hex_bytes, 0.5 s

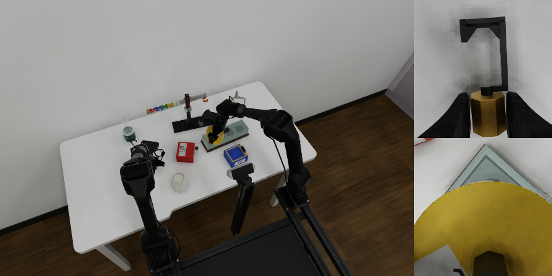R 43 1084 790, -16 99 6, 41 1 91, 84. L -260 1151 655, 6 97 23, 98 -1 -20, 24. Camera 1181, 0 81 58, 100 0 0

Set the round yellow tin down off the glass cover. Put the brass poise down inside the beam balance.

6E054B7DE7FA7FF8063428067FE7EB800800800DB8
